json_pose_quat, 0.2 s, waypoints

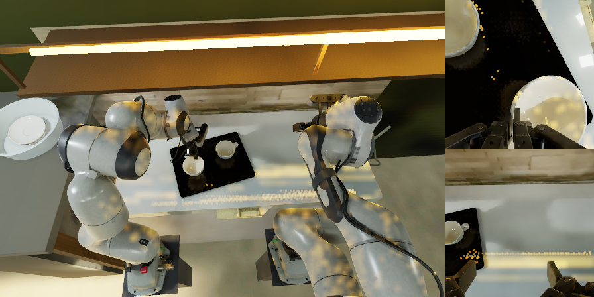R 350 -367 404, 48 1 -88, -1 -100 -2, 88. L 431 95 102, -26 -16 -95, -94 26 21, 5. Camera -172 -8 1152, 52 -3 -85, -6 -100 0
{"right": {"position": [0.350, -0.367, 0.404], "rotation": [0.009, -0.969, 0.005, -0.247], "gripper": 0.088}, "left": {"position": [0.431, 0.095, 0.102], "rotation": [0.157, 0.606, -0.780, -0.016], "gripper": 0.005}}

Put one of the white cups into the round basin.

{"left": {"position": [0.429, 0.094, 0.105], "rotation": [0.158, 0.605, -0.780, -0.014], "gripper": 0.000}}
